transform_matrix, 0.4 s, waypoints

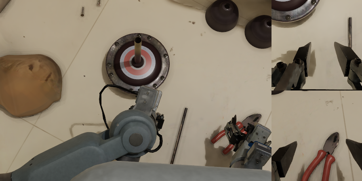R 276 -282 104, 67 -23 -70, -37 -93 -5, 81. L 281 -1 145, 30 -13 -94, -26 -96 5, 37. Camera 100 28 1198, 22 1 -97, 6 -100 0
right matrix: 0.642 -0.370 0.672 0.276 -0.290 -0.928 -0.233 -0.282 0.710 -0.045 -0.703 0.104; gripper: 0.081
left matrix: 0.917 -0.259 0.305 0.281 -0.229 -0.965 -0.130 -0.001 0.328 0.050 -0.944 0.145; gripper: 0.037

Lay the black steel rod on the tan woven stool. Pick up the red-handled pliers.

right matrix: 0.536 -0.716 0.447 0.263 -0.568 -0.698 -0.437 -0.268 0.624 -0.019 -0.781 0.043; gripper: 0.080
left matrix: 0.970 -0.233 -0.074 0.246 -0.238 -0.969 -0.069 -0.089 -0.056 0.084 -0.995 0.062; gripper: 0.036
